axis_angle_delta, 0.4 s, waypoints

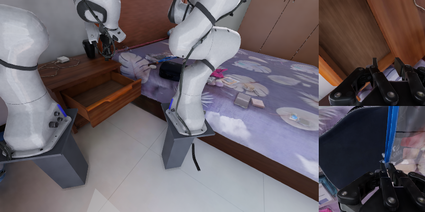R 459 -411 505, 20 6 -98, 84 50 21, 12. L 413 88 499, 37 23 -90, 89 21 41, 42. Camera -445 -26 814, 73 -24 -64, -22 -97 11

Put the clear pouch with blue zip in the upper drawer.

right position: 1.2 6.3 -1.1; rotation: 0.00 -0.10 1.00 1.5; gripper: 0.0
left position: 2.1 1.0 -0.4; rotation: -0.60 0.35 -0.72 11.6; gripper: 4.2
